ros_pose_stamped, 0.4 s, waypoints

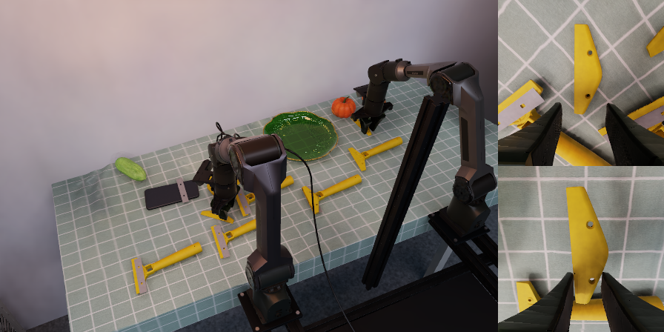R 398 -268 56, 1 -1 -100, -1 -100 1, 24. L 287 285 43, -2 0 -100, 71 -71 -1, 39. Camera -459 557 1016, 64 -29 -71, -42 -91 0
right_pose: {position: {x: 0.3975, y: -0.2683, z: 0.0558}, orientation: {x: 1.000, y: -0.006, z: 0.003, w: 0.005}}
right_gripper: {position: 0.0242}
left_pose: {position: {x: 0.2868, y: 0.2854, z: 0.0428}, orientation: {x: -0.923, y: -0.384, z: 0.007, w: 0.004}}
left_gripper: {position: 0.0394}

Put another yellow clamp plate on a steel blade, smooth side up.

right_pose: {position: {x: 0.3975, y: -0.2684, z: 0.0557}, orientation: {x: 1.000, y: -0.005, z: 0.003, w: 0.006}}
right_gripper: {position: 0.0199}
left_pose: {position: {x: 0.2852, y: 0.2822, z: 0.0098}, orientation: {x: -0.925, y: -0.379, z: -0.002, w: -0.003}}
left_gripper: {position: 0.0398}
